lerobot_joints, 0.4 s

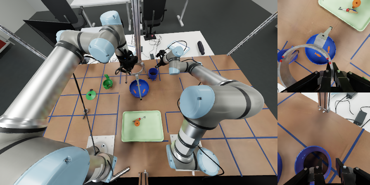R joints 87 -54 84 -143 -69 -39, 795 -199 136, 38 31 -87, 63 -78 0, 32. L joints -105 -108 -68 -96 85 -229, 552 65 349, -6 -9 -99, -56 83 -4, 6. Camera 182 -19 813, 41 4 -91, -2 -100 -5
{"right_j1.pos": 86.5, "right_j2.pos": -53.9, "right_j3.pos": 83.7, "right_j4.pos": -143.2, "right_j5.pos": -69.3, "right_j6.pos": -38.5, "right_grip.pos": 37, "left_j1.pos": -104.9, "left_j2.pos": -107.7, "left_j3.pos": -68.0, "left_j4.pos": -96.4, "left_j5.pos": 84.6, "left_j6.pos": -229.0, "left_grip.pos": 7}

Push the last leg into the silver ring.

{"right_j1.pos": 86.1, "right_j2.pos": -52.6, "right_j3.pos": 83.1, "right_j4.pos": -145.0, "right_j5.pos": -69.2, "right_j6.pos": -37.2, "right_grip.pos": 36, "left_j1.pos": -106.5, "left_j2.pos": -110.1, "left_j3.pos": -72.7, "left_j4.pos": -88.8, "left_j5.pos": 87.6, "left_j6.pos": -225.4, "left_grip.pos": 0}
